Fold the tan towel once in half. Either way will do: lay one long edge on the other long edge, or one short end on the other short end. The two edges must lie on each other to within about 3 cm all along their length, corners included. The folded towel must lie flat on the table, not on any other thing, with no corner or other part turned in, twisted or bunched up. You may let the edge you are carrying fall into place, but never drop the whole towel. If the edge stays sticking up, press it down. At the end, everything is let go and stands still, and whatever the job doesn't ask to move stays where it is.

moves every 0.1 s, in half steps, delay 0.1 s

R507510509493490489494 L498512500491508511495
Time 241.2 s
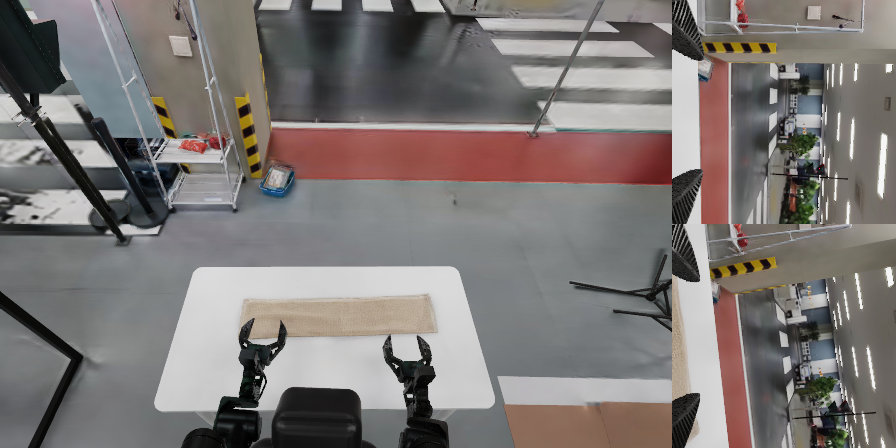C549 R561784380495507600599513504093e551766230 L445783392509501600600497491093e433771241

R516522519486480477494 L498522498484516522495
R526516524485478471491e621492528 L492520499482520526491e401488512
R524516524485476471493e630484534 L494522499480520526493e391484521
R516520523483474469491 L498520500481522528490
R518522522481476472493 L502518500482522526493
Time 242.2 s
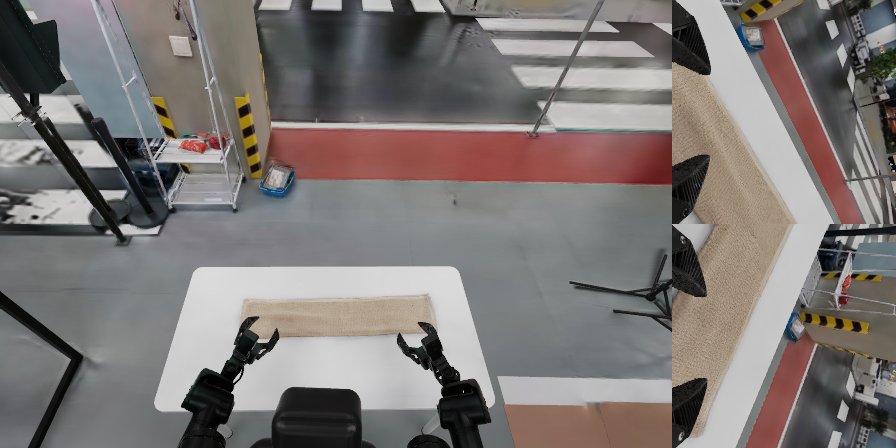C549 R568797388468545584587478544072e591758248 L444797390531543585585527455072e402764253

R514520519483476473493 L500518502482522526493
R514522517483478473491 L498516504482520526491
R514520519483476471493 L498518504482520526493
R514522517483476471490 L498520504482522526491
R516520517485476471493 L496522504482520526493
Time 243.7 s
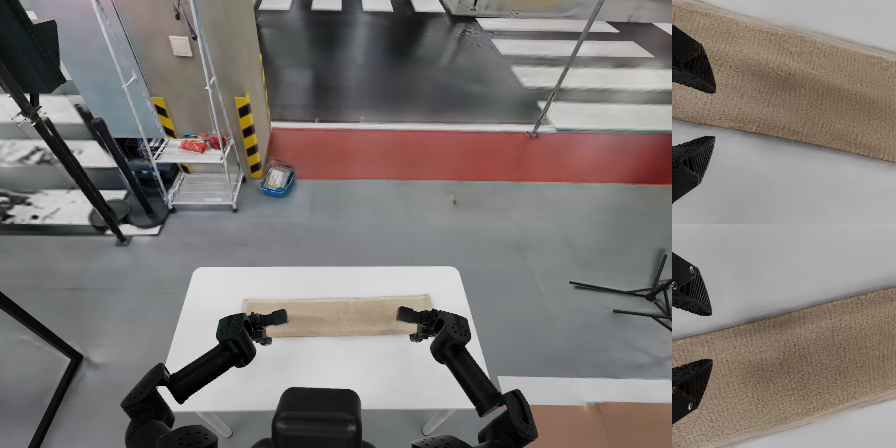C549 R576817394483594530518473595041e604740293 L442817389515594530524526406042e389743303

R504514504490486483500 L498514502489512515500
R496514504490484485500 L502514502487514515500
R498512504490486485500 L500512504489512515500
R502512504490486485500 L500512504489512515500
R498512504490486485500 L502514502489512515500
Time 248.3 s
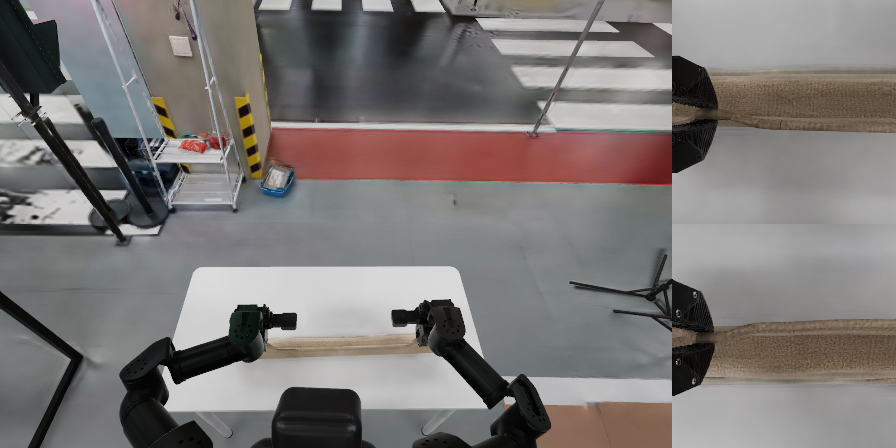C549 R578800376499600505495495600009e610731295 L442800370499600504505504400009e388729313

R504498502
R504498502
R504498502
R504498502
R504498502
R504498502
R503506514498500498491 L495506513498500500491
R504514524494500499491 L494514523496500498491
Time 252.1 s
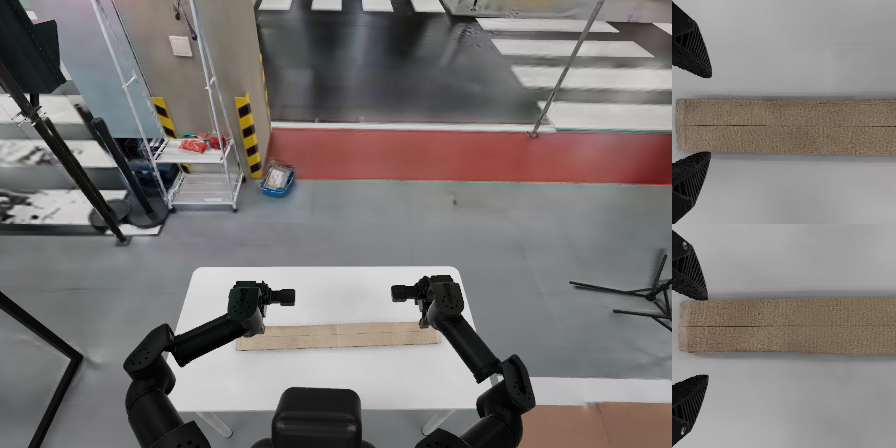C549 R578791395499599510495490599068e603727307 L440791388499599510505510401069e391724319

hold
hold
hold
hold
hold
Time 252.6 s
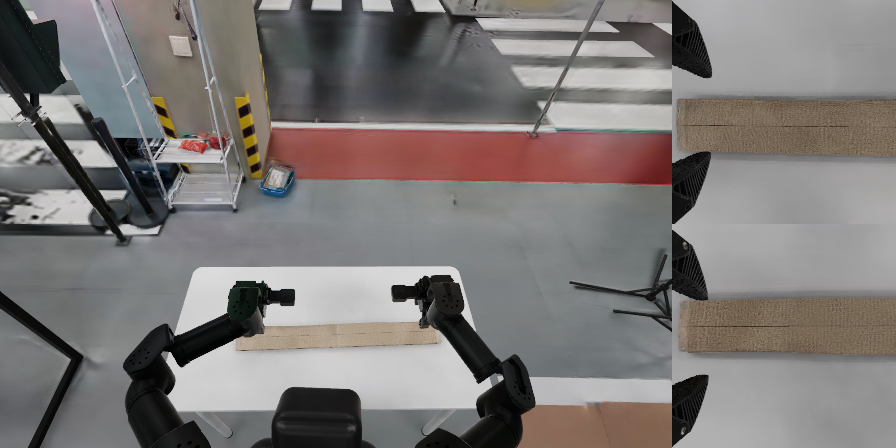C549 R578791395499600510495490599068e603727307 L440791388499599510505510401069e391724319

hold
hold
hold
hold
hold
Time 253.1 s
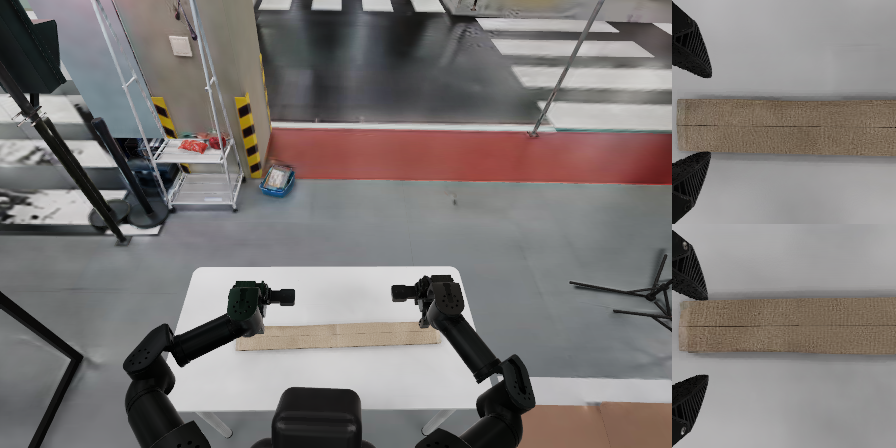C549 R578791395499599510495490599068e603727307 L440791388499599511505511401069e391724319

hold
hold
hold
hold
hold
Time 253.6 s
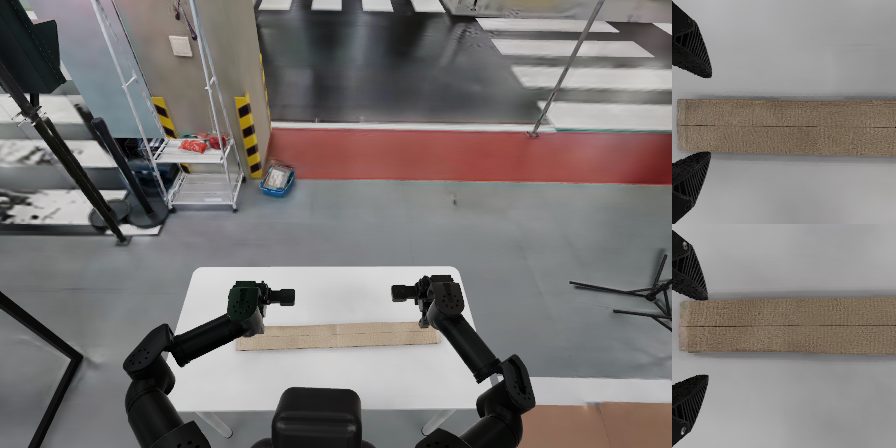C549 R578791395499599510495490599068e603727307 L440791388499599511505511401069e391724319

done
